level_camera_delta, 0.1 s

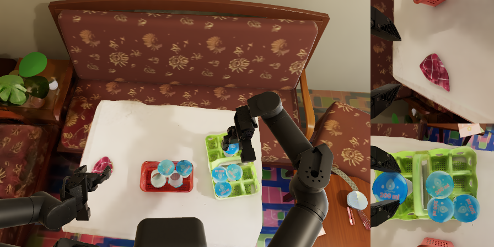R 192 1071 420, -1 100 -1, -99 -1 -11, 53. L -359 1078 336, 1 77 64, -100 -1 2, 85. Camera 1220, 0 90 45, 100 0 0

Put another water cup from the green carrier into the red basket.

R496454499501500499490 L500500500500500500501
